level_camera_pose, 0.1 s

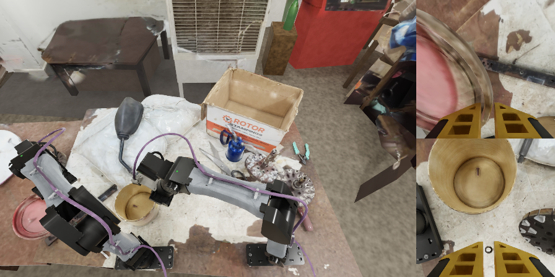R -156 712 254, -41 91 10, 30 4 95, 5. L -487 723 247, -27 96 -13, 50 25 83, 8. Camera 899, 1 83 56, 100 -1 0
R461678313459591510530504595005 L378681312473596487550525583008

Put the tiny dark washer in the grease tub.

R449678315456589515532500595000 L378681312473596487550525583000
